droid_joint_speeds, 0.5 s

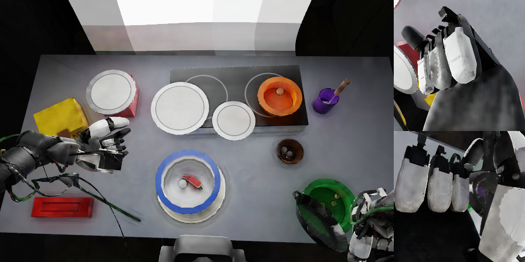R joints -53 -21 33 -5 -43 -10, 123 -339 126, -49 59 -64, -40 50 77, 15, tips 44 93 65, 46 50 70, 26 75 5, 39 74 -10, 51 73 -28. L joints 34 -41 61 -20 39 -74, 440 212 144, 81 -56 -16, -13 9 -99, 25, tips 19 -97 76, 19 -46 77, 18 -73 13, 35 -73 3, 51 -72 -7. Camera 150 -8 870, 36 4 -93, 2 -100 -4

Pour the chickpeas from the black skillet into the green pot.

[-0.02, -0.08, -0.47, -1.22, -0.46, 1.24, 1.00, 0.000, 0.000, 0.000, 0.000, 0.000, 0.000, 0.000, 0.000, 0.000, 0.000, 0.000, 0.000, 0.000, 0.000, 0.000, 0.00, 0.00, 0.00, 0.00, 0.00, 0.00, 0.70, 0.000, 0.000, 0.000, 0.000, 0.000, 0.000, 0.000, 0.000, 0.000, 0.000, 0.000, 0.000, 0.000, 0.000, 0.000]
